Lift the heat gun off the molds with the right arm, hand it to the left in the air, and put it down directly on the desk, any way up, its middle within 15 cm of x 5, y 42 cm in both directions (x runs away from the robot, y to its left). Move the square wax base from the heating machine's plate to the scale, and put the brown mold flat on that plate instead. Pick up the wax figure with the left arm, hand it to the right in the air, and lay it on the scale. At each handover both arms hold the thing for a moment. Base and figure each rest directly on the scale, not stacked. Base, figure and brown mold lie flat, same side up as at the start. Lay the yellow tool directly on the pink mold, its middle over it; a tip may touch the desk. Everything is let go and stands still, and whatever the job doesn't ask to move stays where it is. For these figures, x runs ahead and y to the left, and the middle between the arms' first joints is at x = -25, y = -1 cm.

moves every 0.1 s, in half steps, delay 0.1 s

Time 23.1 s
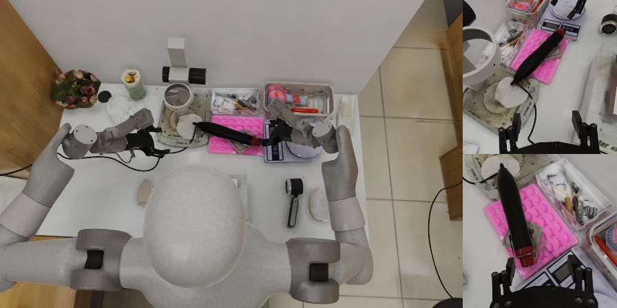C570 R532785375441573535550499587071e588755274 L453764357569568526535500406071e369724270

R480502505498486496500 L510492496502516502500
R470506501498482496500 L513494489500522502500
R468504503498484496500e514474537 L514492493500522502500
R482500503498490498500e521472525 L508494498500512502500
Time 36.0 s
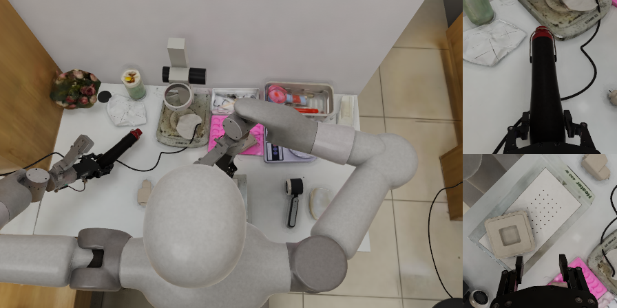C570 R494763329477595479426497567045e586694320 L398798352545572553577500436048e365689269

R497496486506484492492 L478538497500494502490
R497498486504488494500 L482530499500494500490
R497500484504488494500e480460505 L488524499
R497500486502488494500e478452503 L494520500
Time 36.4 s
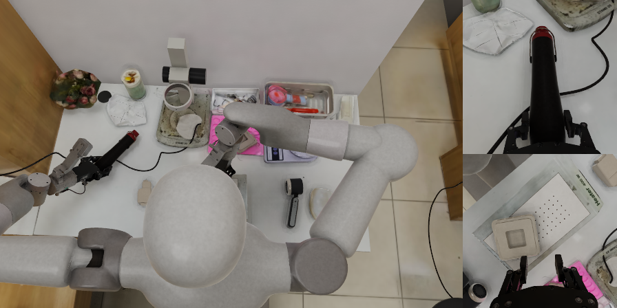C570 R493763326483597480420498560037e582686322 L395805352543572555579499439048e364694269

R500496492504488494500 L496516502
R498498492504492496500 L494514502
R498500490502492496500e482464497 L494510502
R498500490502492496500e480456497 L496510502
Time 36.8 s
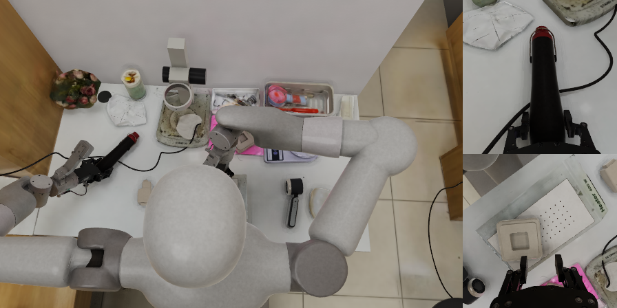C570 R493763324487597481416499555037e579680322 L395808351543572555579499439048e364697268

R500498496504492496500 L496510502
R500498494502494498500 L494508502
R500500494e490478496 L494504502500500502519
Re492480496 L494502502500500502519
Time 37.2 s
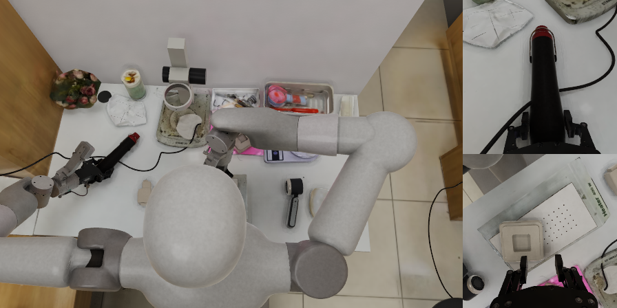C570 R493762323489598482414500552037e576675322 L395809351543572555579499439049e364698268

L496500502500500502516
L496500502
L496500502
L496500500
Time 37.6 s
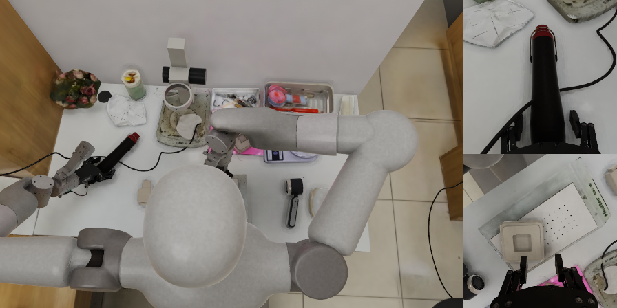C570 R493762323489598482414500551037e575674322 L395809352543572555579500439065e364697269

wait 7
R498514492 L496484496
R497530486500498500500 L492466492
R499542482 L491450486
R499546484498498498500e484506509 L491442480
R500530490e484494505 L495466484
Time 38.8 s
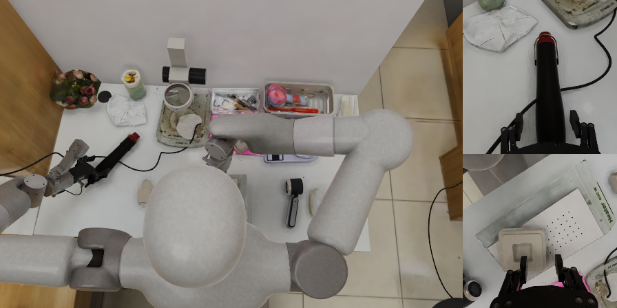C570 R492770320489598482414500550037e574675323 L392799350542572555579500439065e365688269

R502520496 L497472486
R500520504 L501466488
R500516502 L498474494
R500508502500500500463 L502490496
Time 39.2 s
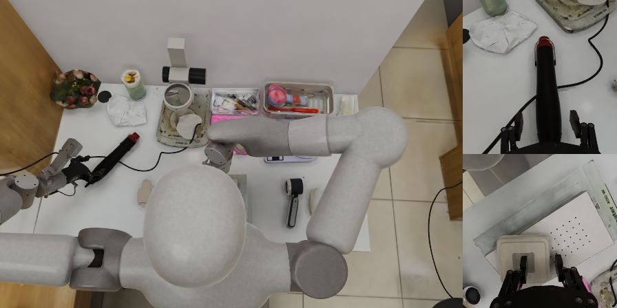C570 R492773320490598482413501550037e572675324 L391794348542572555579501439065e366681270

R500502502500500500463 L504498498
R500502502500500500476 L506498498
R500500502500500500483 L506498500
R500500502500500500483 L504500500
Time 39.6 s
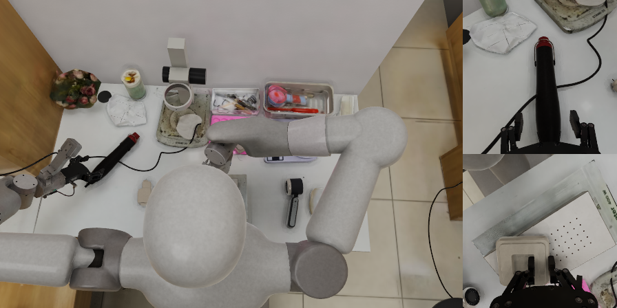C570 R492774320490598482413501550018e572676324 L391794348542572555579500439065e366680269

R500500502500500500483
R500486502
R500476502
R498472502
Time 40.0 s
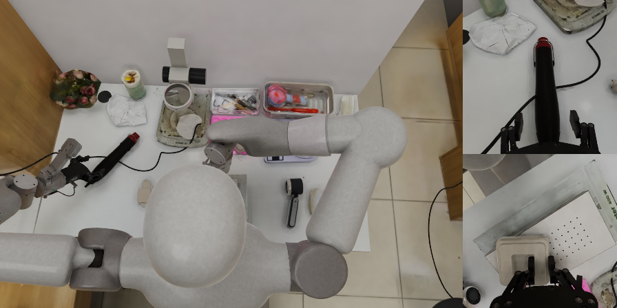C570 R492772320490598481413501550018e572675324 L392794348542572555579500439065e366680269

R500476500
R500480500e498474490
R498482500e496472490
R500484502
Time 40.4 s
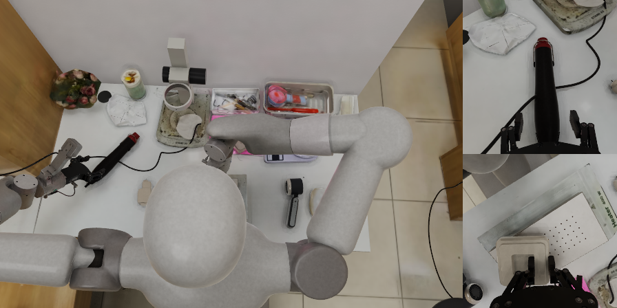C570 R492767320490598481413501550018e572671322 L392794348542572555579500439065e366680269

R500486500
R500486500
R500486500
R498492500
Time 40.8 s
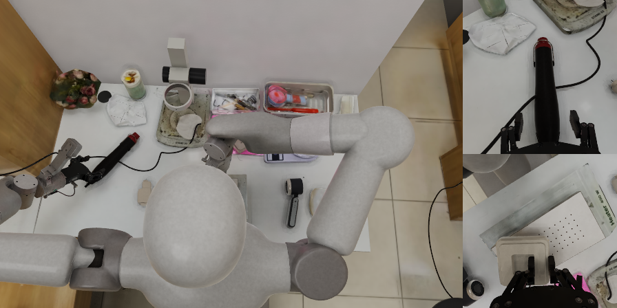C570 R492765320490598482413501550018e572669321 L392794348542572555579500439065e366680269

R498496500e498486494
Re498488496
hold
hold
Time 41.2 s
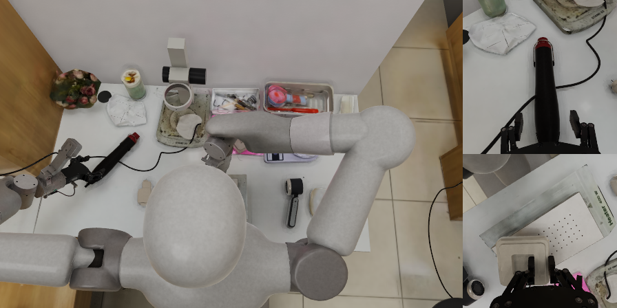C570 R492765320490598481413501550018e573668321 L392794348542572555579500439065e366680269

hold
R521500515
R541504530502504500490
R554506543502506500490
R556506545
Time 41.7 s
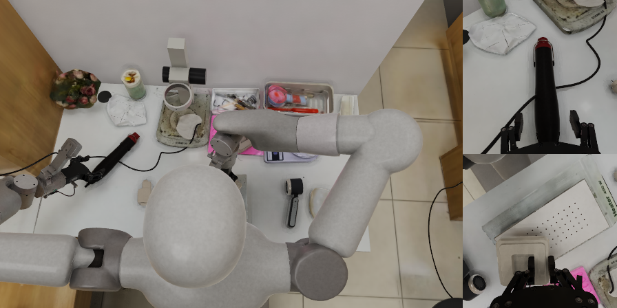C570 R499766325490598482414500550018e577669319 L392794348542572555579500439065e366680269

R554506545500504500490
R554508545500506500490
R556512545
R558514545500506502490e523494481
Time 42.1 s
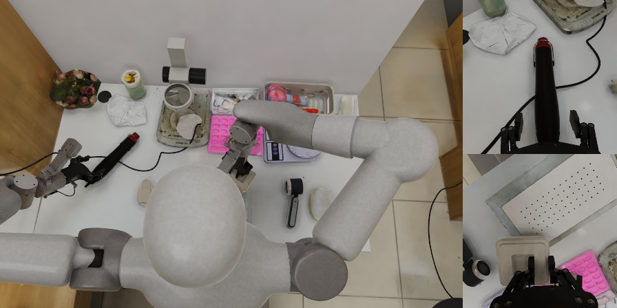C570 R511768335489598483415500552018e584670315 L392794348542572555579500439065e366680269

R535508526e509486488
R537506530
R546514536500502500490
R558520543
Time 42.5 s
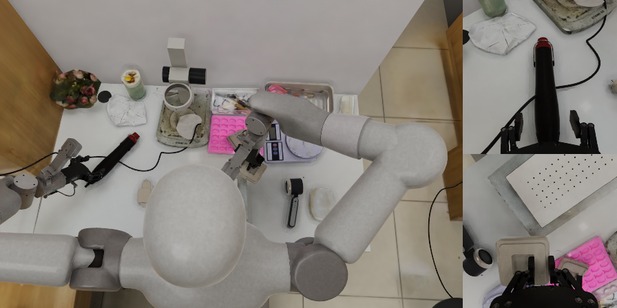C570 R519770341489598483416499554018e587670313 L392794348542572555579500439065e366680269

R533512524
R533516526498504500490
R544522534498504500490
R556528541
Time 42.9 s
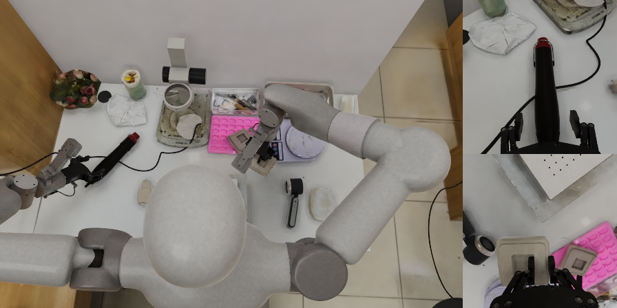C570 R527773348488598483417500555018e589672313 L392794348542572555579500439065e366680269

R533516524
R533518524500504500490
R545526532
R554534539500504500490
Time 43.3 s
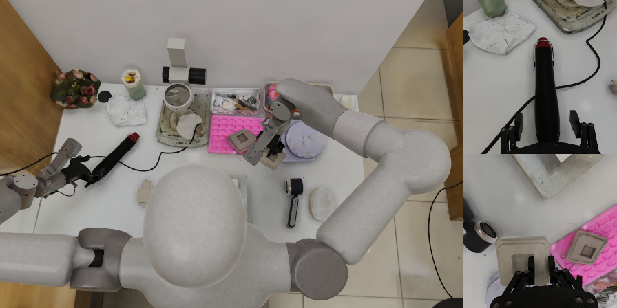C570 R535778354488598483417500556018e591676313 L392794348542572555579500439065e366680269

R531522521e510526500
R531520521498504500490e510528500
R541526532
R552534540500504500490
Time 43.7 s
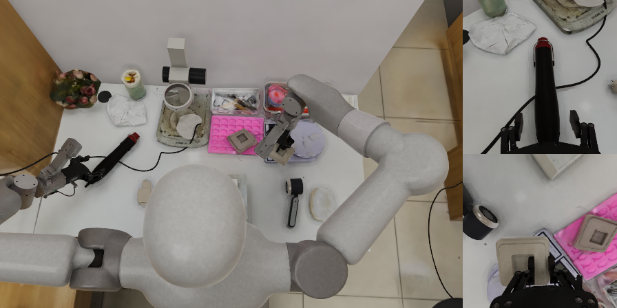C570 R544782360488598483419500558018e592680313 L392794348542572555579500439065e366680269

R531522523
R531522521
R541528532500502500490
R552534538
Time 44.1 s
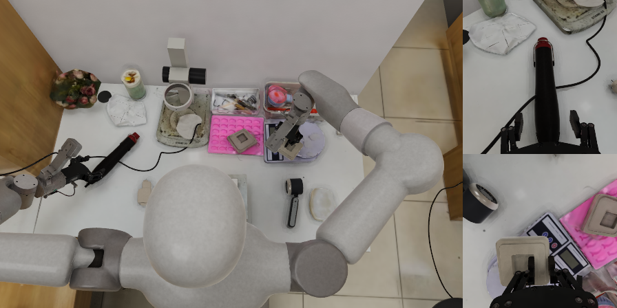C570 R552787367488598484420500560018e592685315 L392794348542572555579500439065e366680269

R531524521e500528506
R521526515500502500490e500528506
R517532515
R521532515
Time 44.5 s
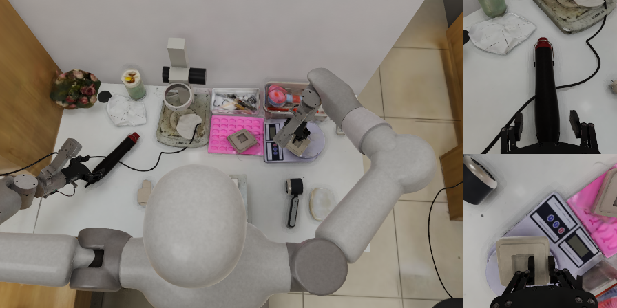C570 R558793371488598484421500561018e591690316 L392794348542572555579500439065e366680269

R514528511498502500490
R508516506
R500516502
R498516500
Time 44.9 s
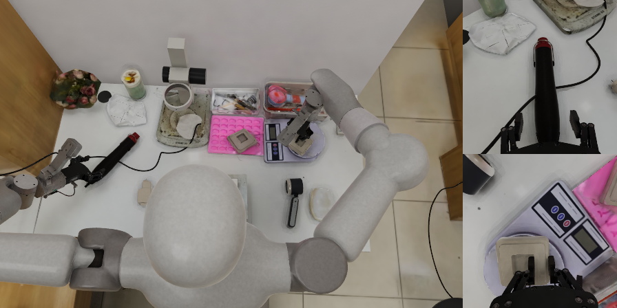C570 R560797373487598484421500562018e590693318 L392794348542572555579500439065e366680269

R500518498
R500514498
R498514500
R498514500
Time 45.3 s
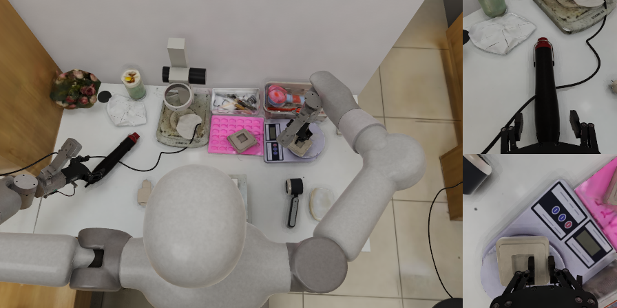C570 R560800373487598484421500562018e589694318 L392794348542572555579500439065e366680269

R500514500
R500510498
R498504498500500500518
R498502500500500500518
